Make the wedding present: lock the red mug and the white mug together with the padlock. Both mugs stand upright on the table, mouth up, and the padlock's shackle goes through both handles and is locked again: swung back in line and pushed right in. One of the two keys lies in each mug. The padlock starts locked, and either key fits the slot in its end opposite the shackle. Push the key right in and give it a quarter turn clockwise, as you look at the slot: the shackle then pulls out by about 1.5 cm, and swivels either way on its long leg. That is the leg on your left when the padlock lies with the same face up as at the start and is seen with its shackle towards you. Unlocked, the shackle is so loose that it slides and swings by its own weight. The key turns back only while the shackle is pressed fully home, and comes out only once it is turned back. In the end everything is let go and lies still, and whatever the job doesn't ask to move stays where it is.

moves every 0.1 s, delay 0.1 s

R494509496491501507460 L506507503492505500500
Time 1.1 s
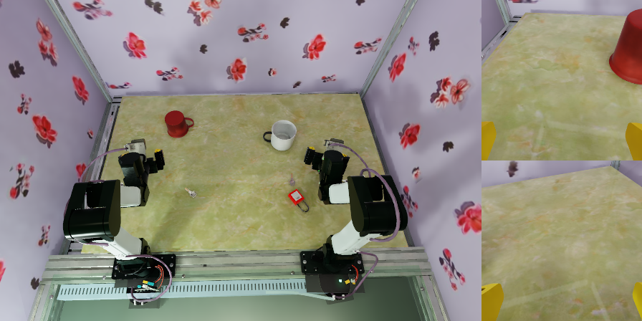C559 R579721390520541589597503477094 L407718388481540590598505519094

R487517493482503513460 L512514506484511501500
R478508497478506522466 L517510514480517502500
R471491504480509528485 L521502521480521503500
R466481504479514532492 L525498524479525503500
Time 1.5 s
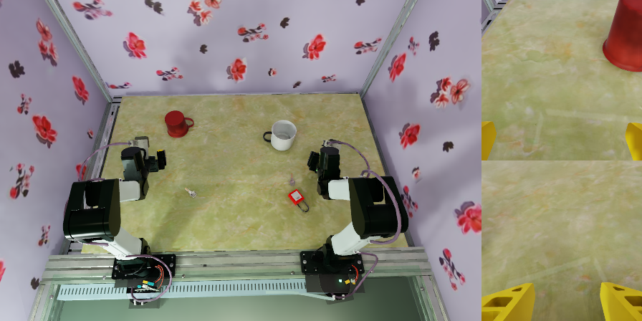C559 R575725389517557581596510473044 L409720391488550585599508510094

R465484499475517534500 L526499523476527502500
R463488493470522534500 L527502522475529501500
R463491489467526534500 L527503519476529501500
R463497486463529531500 L526503516477529499500
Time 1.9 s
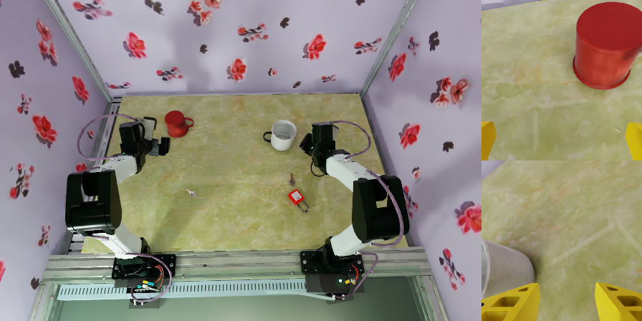C559 R564714395507572569583534456040 L416714404505563578598511485094

R464501482460531527500 L524502515478528498500
R466498481459534522500 L523500516480527497500
R467494480459537519500 L521498515482526496500
R470492482463536514500 L518498513486523496500
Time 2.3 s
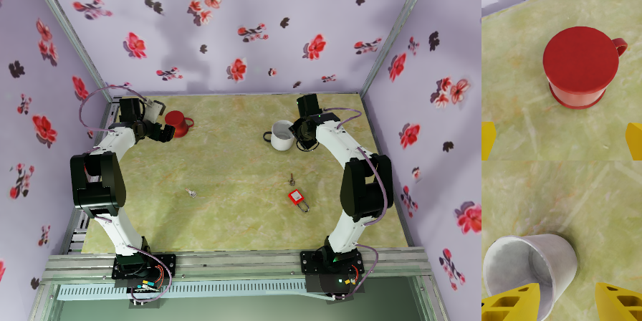C559 R551708400499590544557537426040 L422710415522573564591507460094

R474493483466535511500 L515499512488521496500
R479496484472529507500 L511500508491516497500
R483498486477525505500 L508501506494513497500
R490502482482517503500 L506504499495509497500
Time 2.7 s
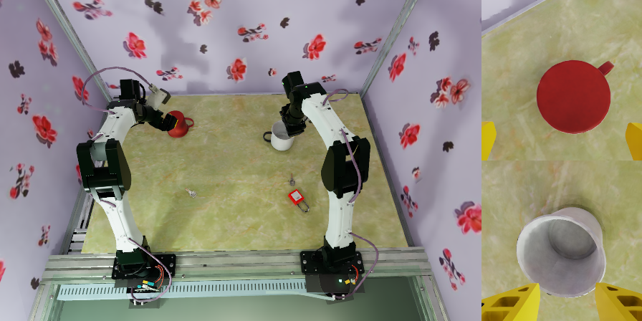C559 R541703406497597525527525407040 L426707423533577555583504444094

R495503483486512501500 L504504497496507497500
R499504481489507500500 L503505497496505497500
R499504485491504499500 L502504498496503497500
R499505486492502499500 L501503498497503497500
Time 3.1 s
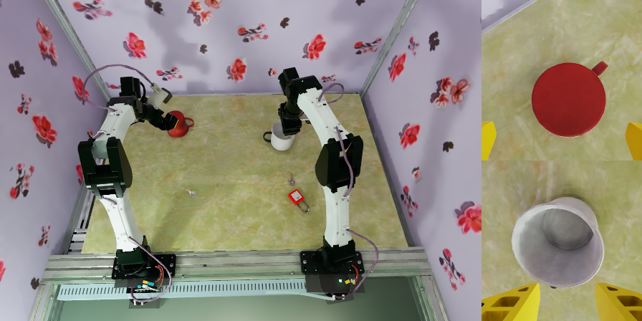C559 R539703405496598519516519403040 L427707423536577552580503440094

R499504487493501499500 L501504498497502497500
R499504489493501499500 L501504498497502497500
R499504489493500499500 L501503498497502497500
R499504490494500499500 L501503498498502498500
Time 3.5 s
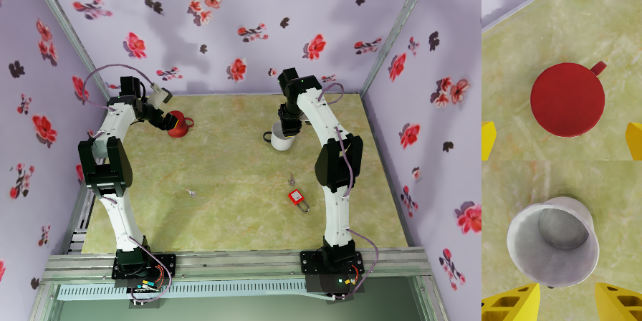C559 R539703404497598517515517403040 L427707423537578551580502440094

R500503491495500500500 L501502498
R501502494497500500500 L501501499
R501501497
hold
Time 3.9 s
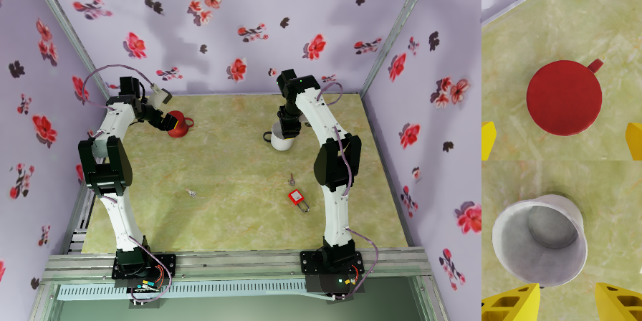C559 R539703402497599513515513402040 L427708423539578549579500439094

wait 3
R504511500497502499500 L503509505502499500500
R507523499494505498500 L506518509503498500500
R506532500495504498500 L509526510502498500500
R504536500497503499500 L511532508499498500500
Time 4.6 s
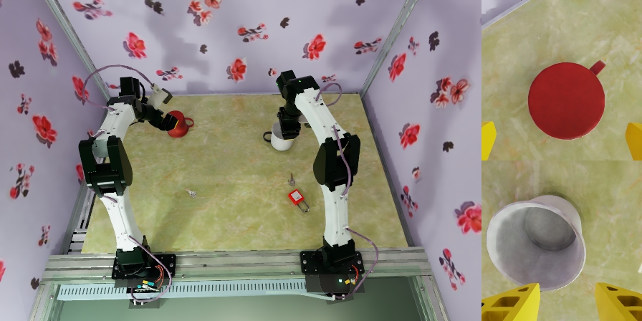C559 R539706401498599510514510401040 L427709424539577550579501439094

R503527503 L509526506
R502520507503502501500 L510520506
R501515510504502501500 L509515507
R502517506503502500500 L509515507
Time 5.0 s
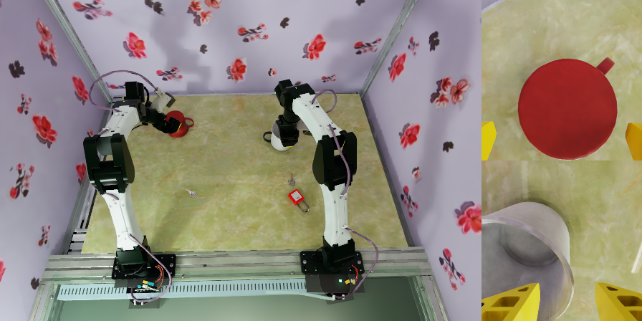C559 R540715399499600505513505401040 L428715425539578549579499439094

R502513506503501500500 L508515506
R503512505 L507514506
R503510505 L507513507
R503510504502501500500 L507513507500498502500
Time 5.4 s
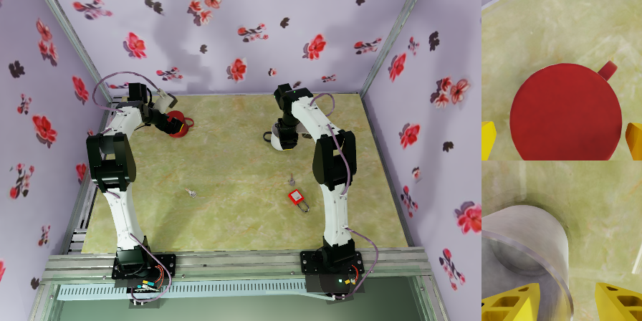C559 R540719399499600504512504401040 L430718427540578549579498438094

R503509504 L507513508501498502500
R502509505 L507510509501498502500
R503508504 L505505509502497502500
R503506504 L504501508503497502500
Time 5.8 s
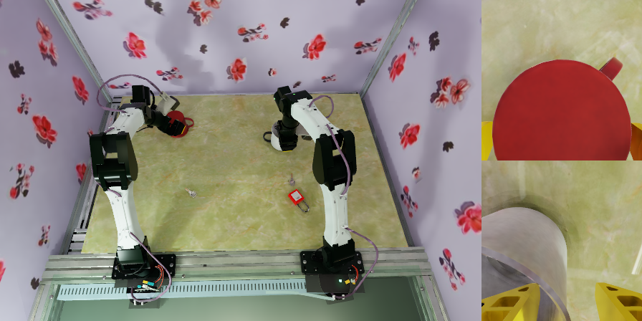C559 R540722399500600504512504401040 L431722427540579547579497438094

R502503504 L503498508503497502500
R503503504 L503498508503498502500
R503502504 L503498507503498502500
R503502504 L503498507503498502500
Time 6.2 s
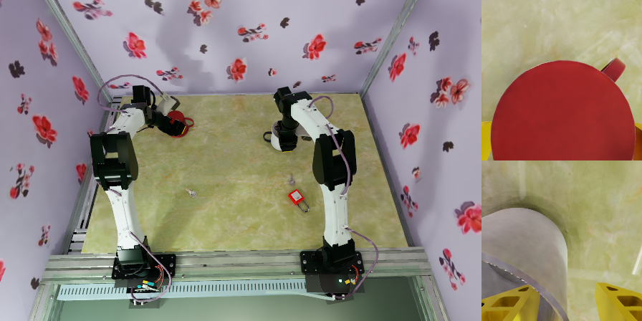C559 R540722399499600504512504401040 L431722427540579547579497439094

R503501503 L503499506503498502500
R502500503 L502499504
R502498502
R501497502 L499501499
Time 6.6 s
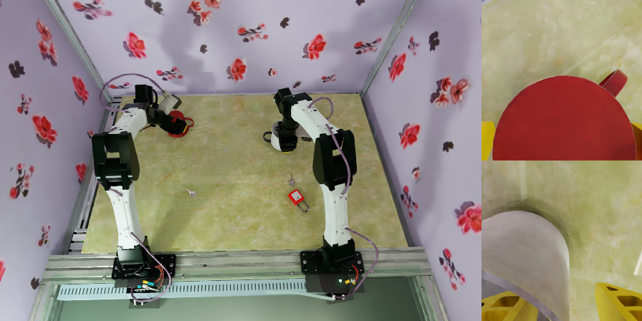C559 R540723400499600505512505401040 L432722429538578550580500440094

R500497501 L499502498
R500497500 L499502497
R500497500 L500502497
R500497500 L500502497
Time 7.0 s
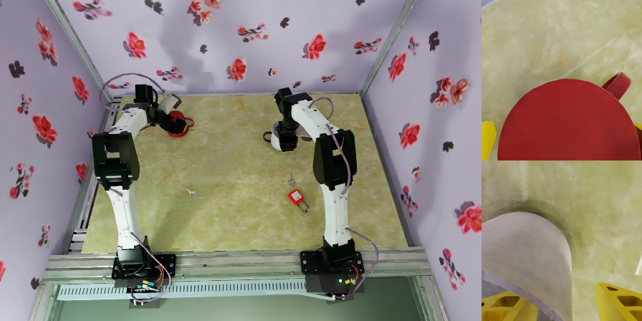C559 R540723400499600505511505401040 L432722430537578551580501440094

R500497500 L500502497
R500497500 L500501498
R500497500
R500498500 L500498500
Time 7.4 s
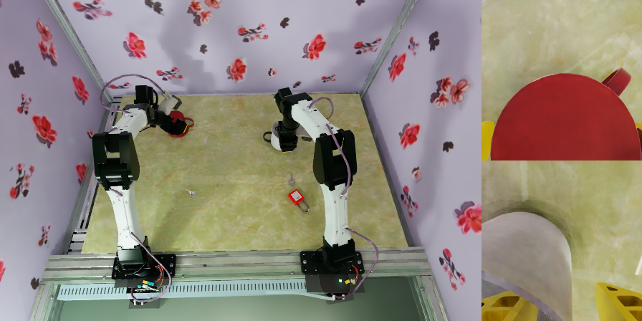C559 R540723400499600505511505401040 L432723429537578550580501440094

R500498500 L500498500
R500497500500500500460 L500498500500500499466
R500497500500500500460 L500498500500500499466
R500498500500500500484 L500498500500500500482
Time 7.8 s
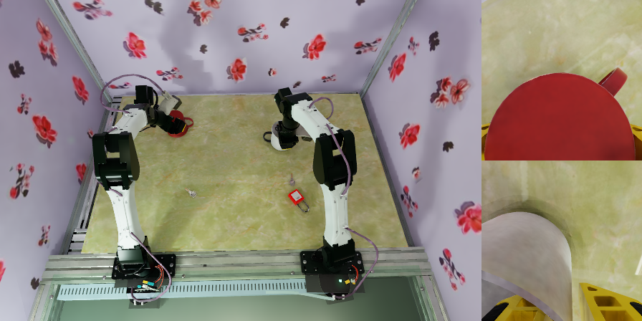C559 R540723400499600505511506401012 L432723429537578550580500440079

R501498499500500500492 L500498500500500500482
R501498499500500500492 L500498499500500499482
R501498499500500500492
R501498499
R501498500 L501498499
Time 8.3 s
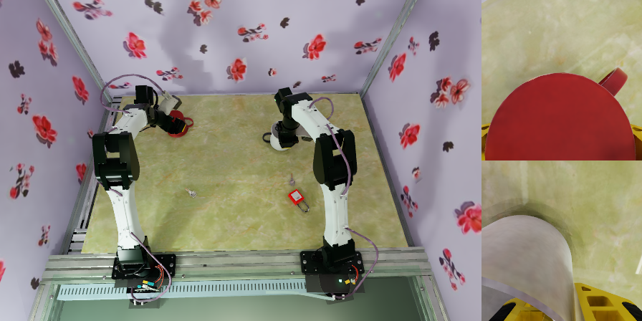C559 R540723400499600505511505401009 L432723429537578550580500440079

L501498499
R500498501
R500498501 L502499499
L502499499
L501499500
R500498501
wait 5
R500483497500499500492
R501468493499498499492
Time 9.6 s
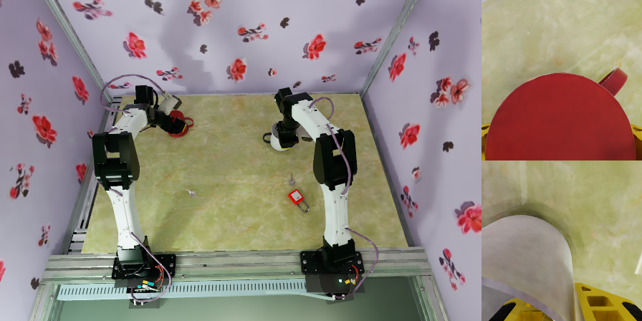C559 R540723400499600505511505401009 L432723429538578550580500440079

R496457495501492500492
R491451499504485501492
R483462497505474500492
R478475495504466500492
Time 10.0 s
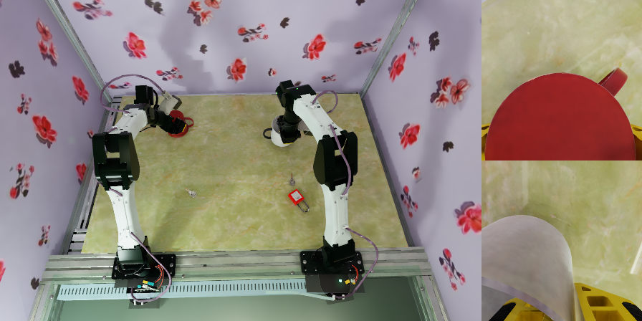C559 R540714400499600506517506402009 L432723429538578550580500440079

R471488490502458499492
R468494490501454499492
R467496491501451499492
R467496492502450500492
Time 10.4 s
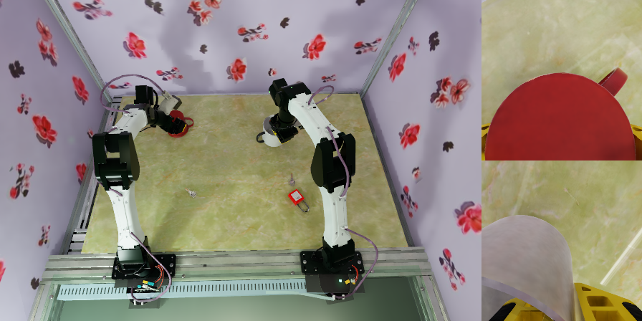C559 R534710396498600506551506414009 L432723429538578550580500440079

R467499493501450500492
R467502493501450500492
R469508494499454500492
R471517495497458500492
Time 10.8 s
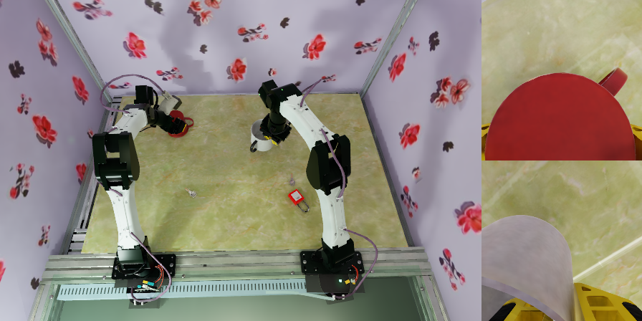C559 R526709393497600506584506446009 L432723429538578550580500440079

R477527496495468499492
R481538497492477498492
R485538498492485499492
R488532499493490500492
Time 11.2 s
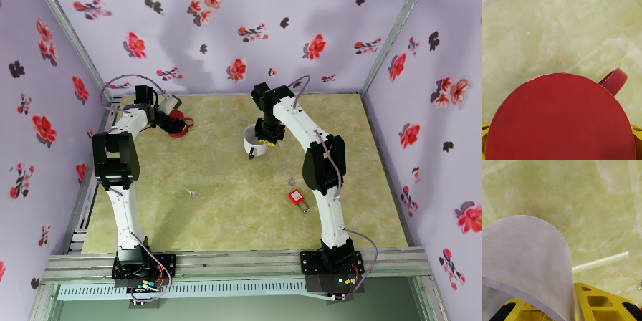C559 R523712392498600504596503472009 L432723429538578550580500440079

R489522500495494501492
R489517500497495502492
R488516500497496502492
R488516500497497502492
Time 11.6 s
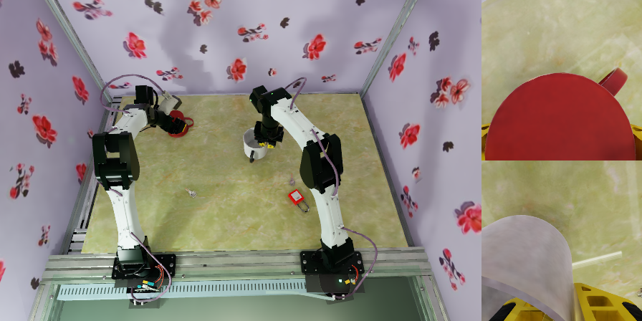C559 R522714392499600501597501476009 L432723429538578550580500440079

R489517500497497502492
R489516500497497502492
R489515500497498501492
R490512501
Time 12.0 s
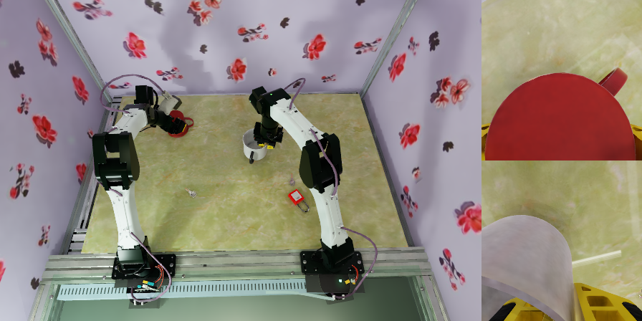C559 R522716391499600499597501478009 L432723429538578550580500440079

R493505502
R497498503
R500495504
R501496503
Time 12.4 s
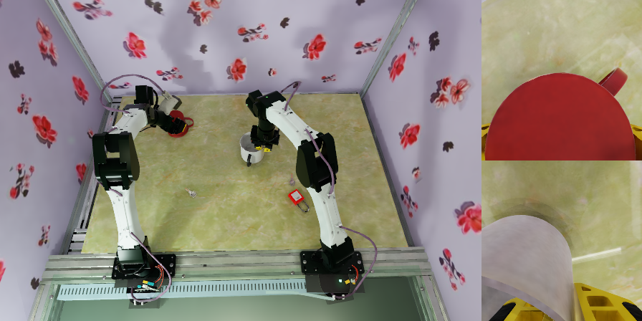C559 R519719391498600497598501479009 L432723429538578550580500440079

R501497502
R502497501
R502498500
R501498500
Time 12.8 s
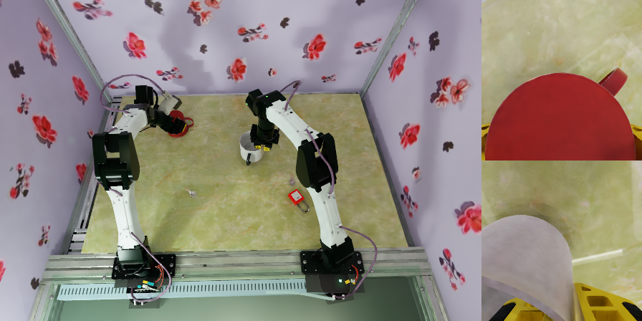C559 R519719391498600498598502479009 L432723429538578550580500440079

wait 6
R501500499
R501505498
R501509498500500501492
R502512498
R502511498
R501508499
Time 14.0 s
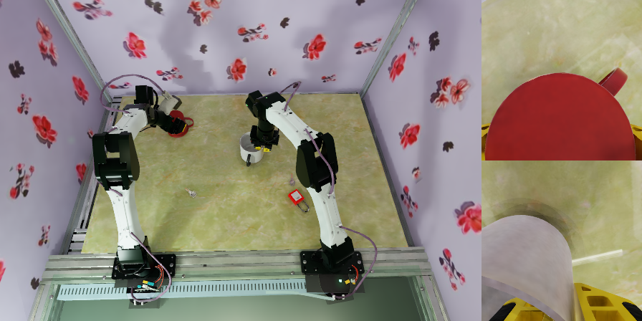C559 R519721391498600497598501479009 L432723429538578550580500440079

R500507501
R500509500
R501509499
R501507499501501502492
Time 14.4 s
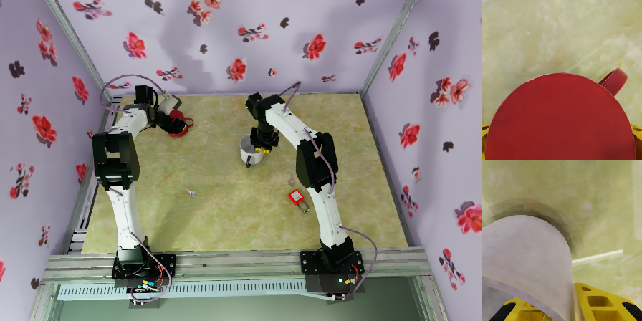C559 R519723391498600498598501479009 L432723429538578550580500440079

R501507498
R501507498
R501506498
R501506498
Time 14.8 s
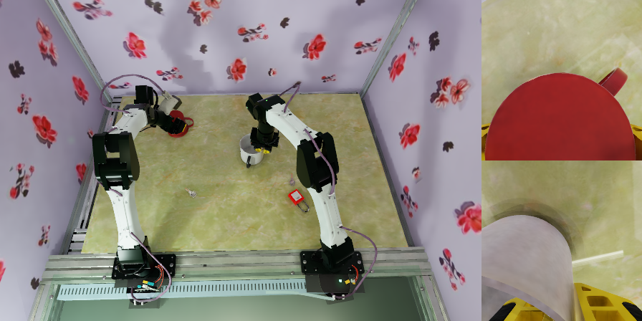C559 R519723391498600498598502479009 L432723429538578550580500440079

R501506498
R501506498
R501505498
R501505498
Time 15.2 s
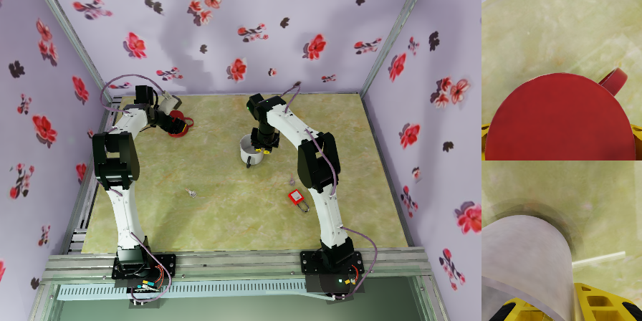C559 R519723391496600499598503479009 L432723429538578550580500440079

R501505498
R500505498
R501505499
R501505499
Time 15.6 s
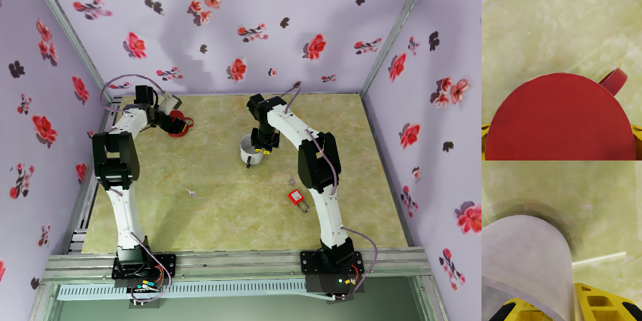C559 R519723391496600499598504479009 L432723429538578550580500440079

R500504499
R500504499
R500504499
R500504499
R500504498
R500504499
R500504499
R500504499498500499532 L501486496497500499490
R500504499499500499532 L502473491495499498490
R500503500499500499523 L510459489494496492490
R501497501 L518453484492494486490
R502487500 L527455477488488477490
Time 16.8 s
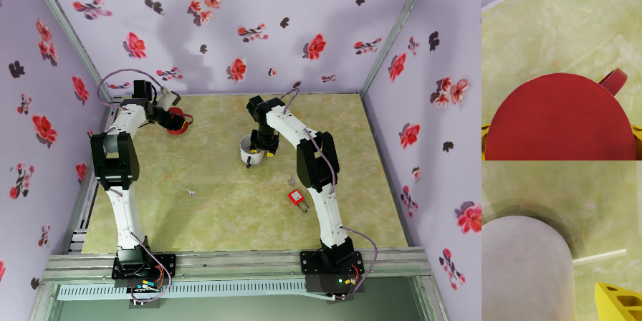C559 R519726391496600497598503479039 L433716428539579548581496442079

R503481498 L534458472484485471490
R502469500503500500500 L540467466479482467490
R501457502505501501500 L542479461473481466490
R496444506510503506500 L542488459468481466490
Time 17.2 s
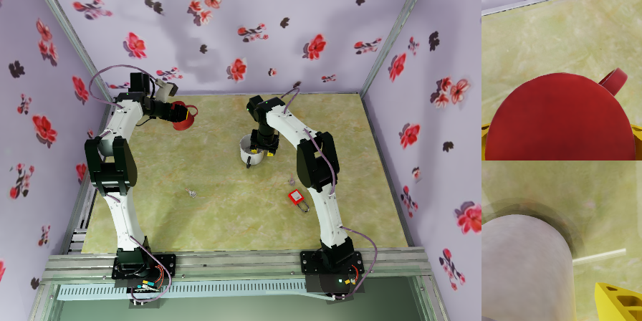C559 R519725391496600497598504479039 L441702422551572547584469456079

R492437506515506510500 L540490460466481466490
R487428500520511519500 L540488459463481467490
R481419497526515527500 L540484459462481468490
R478417492528518533500 L540481459461482469490
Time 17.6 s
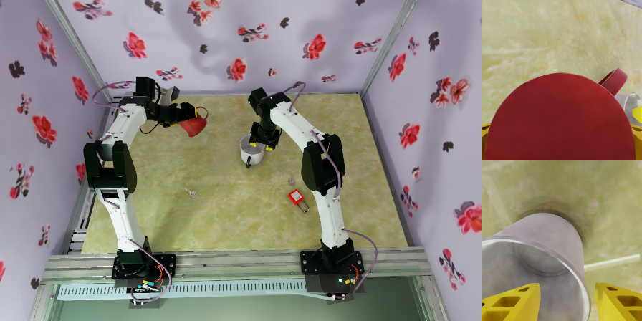C559 R517714391487599507595514472039 L452698412564567537575436486079

R475419493529520537500 L540482458459483470490
R472422492528519541500 L539483458457484472490
R471422490527517543500 L538485459456485474490
R471418490525515547500 L537486459455487476490
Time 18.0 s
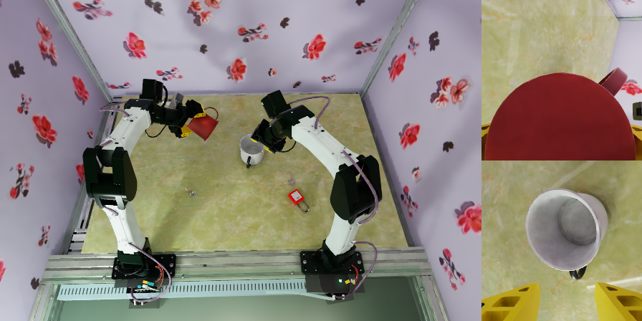C559 R514697383463588531579547461039 L464692402576559526554419523079

R471412489525513549500 L535486460454488477490
R474414486522510549500 L534486461454489480490
R477417483519507547500 L533486462453489482490
R482427484515505541500 L528489467459491485490
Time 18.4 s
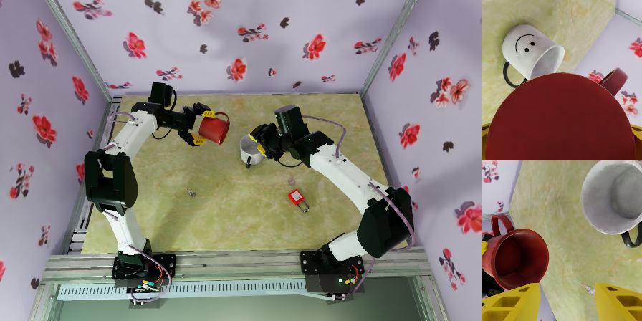C559 R509683376440563549548578459039 L475687392585551514533428561079

R485436485513503536500 L522491471464493488490
R489448489511501526500 L514495481475495492490
R492456492510500519500 L509497487484497494490
R494460495510499513500 L505499490490498496490
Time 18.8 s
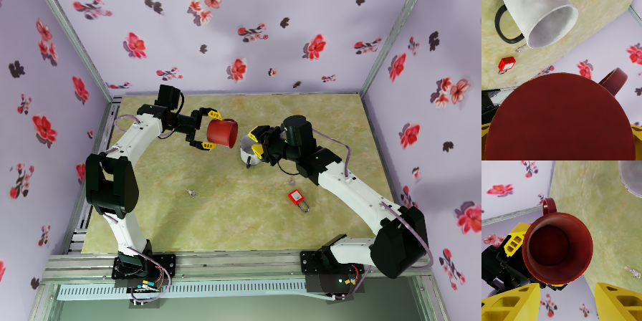C559 R506675372428544555523588459039 L481684386589545506521447582079

R496464496510499510500 L504500492494500497490
R497466495510499508500 L503499493497501497490
R498467495511499507500 L503500494498501497490
R498468495511498507500 L503500494499501497490
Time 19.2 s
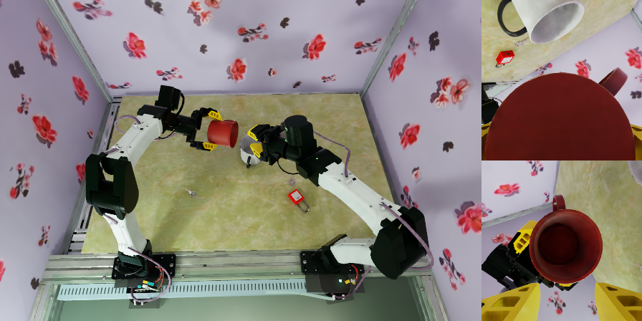C559 R505673372427541555519589459039 L482684385589544505519452586079

R499471497510499506500 L503500495
R499481499507499504500 L502499497
R499492500503500502500 L501498499
hold
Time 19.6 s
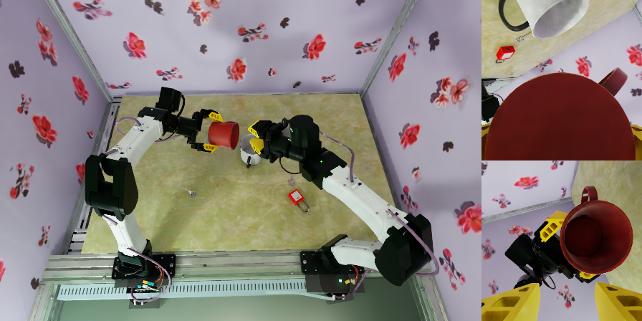C559 R505666371424531557514593467039 L482684384590543504518453586079

hold
R500502501
R500502501
R500502500
R500502500
R501502501
R501502501
R501502501
R501502501
R490503510502500500500
R480503518504500501500
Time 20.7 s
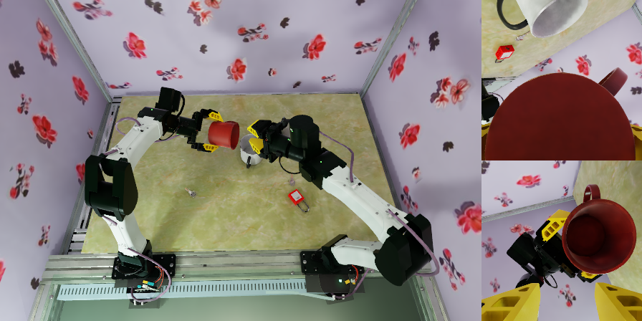C559 R505665371424530557513594468039 L482684383591542504518452586079

R471508525504500500500
R468509529503501500500
R471502530504502500500
R475493528505503502500
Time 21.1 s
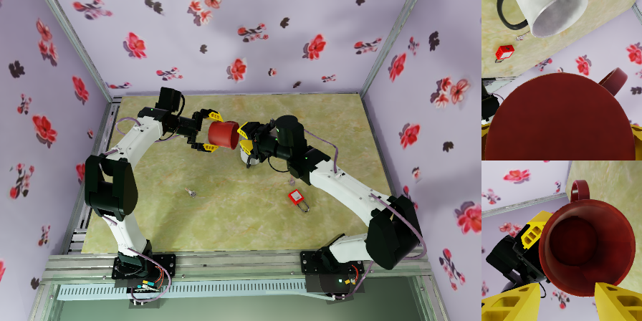C559 R496673375423534554517592466039 L482684383591542504518452586079

R483488523505503502500
R485489520505503502500
R485492519504503501500
R485494519503503501500
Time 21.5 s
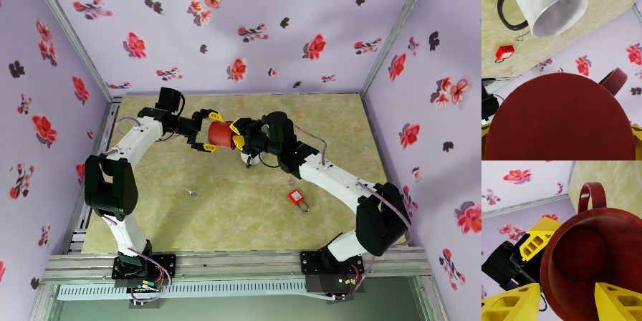C559 R491674379423532555516593467039 L482684384591542504518452586079

R487494517503503501500
R490493516503503501500
R490492516503503502500
R490492516503503502500
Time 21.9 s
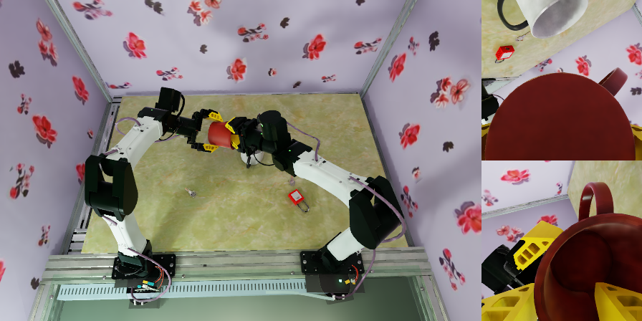C559 R488675382423533555516593467039 L482684384591542504518452586079

R489493516503502501500
R489493515503502501500
R491492514503502501500
R494492512503502501500
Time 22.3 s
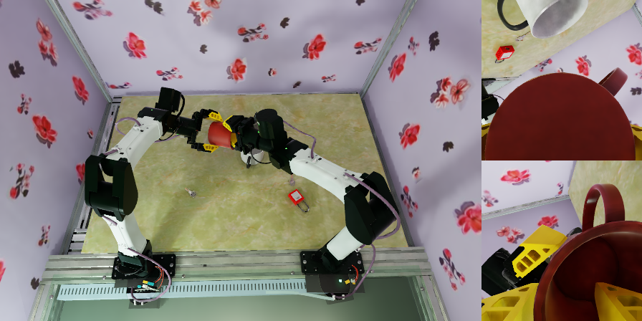C559 R486676383423533555516593467039 L482684384591542504518452586079

R496491510503503501500
R496491510503503501500
R496491510503502501500
R496491510503502501500
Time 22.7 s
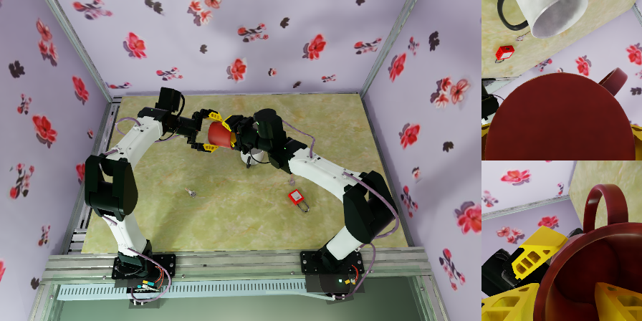C559 R485676384423532555516593467039 L482684384591542504518452586079

R497493508502502501500
R498497505
R499500502
hold
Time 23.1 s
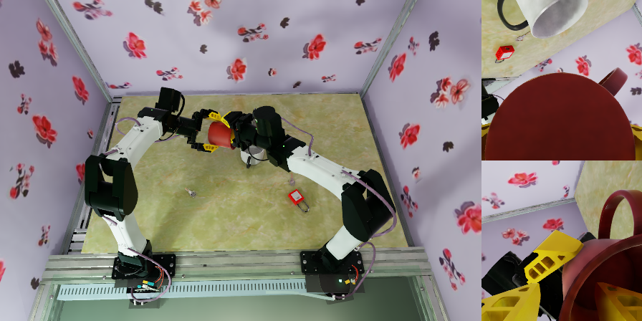C559 R485674386424530557514594469039 L482684384591542504518452586079

hold
hold
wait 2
R500500500500500500460
R500500500500500500460
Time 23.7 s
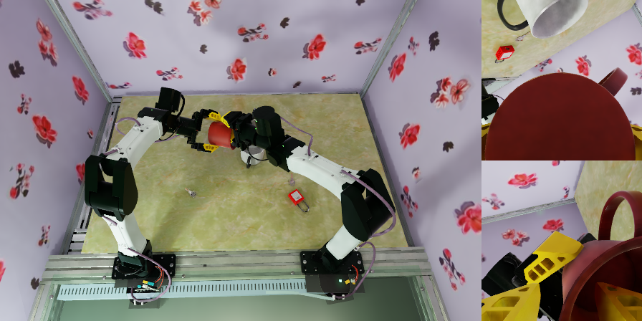C559 R485674386424531558514594469028 L482684383591542504518452586079

R499499499500499500484 L500502500
R499499498497500503490 L501501504504501501490
R500499499497500503490 L501501504504501501490
R500499499497501502490 L501501504504501501490
R500499499497501502490 L501501504504501501490
R500499499497501502490 L501501504504501501490
R500499499497500502490 L501501504504501501490
R500499499498500502490 L501501504504501501490
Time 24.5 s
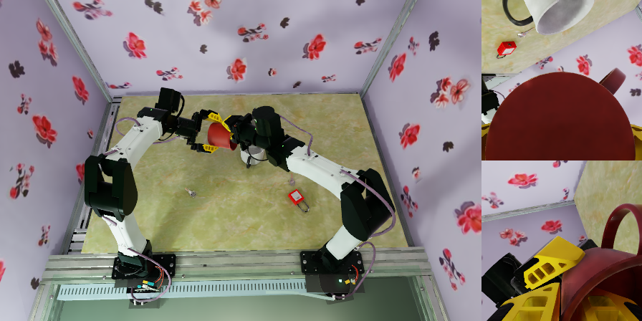C559 R485674387424531558517594472010 L482684382591542503518456588079

L501501504504501501490
L501501504504501500490
L501501504504501500490
L501501504504501500490
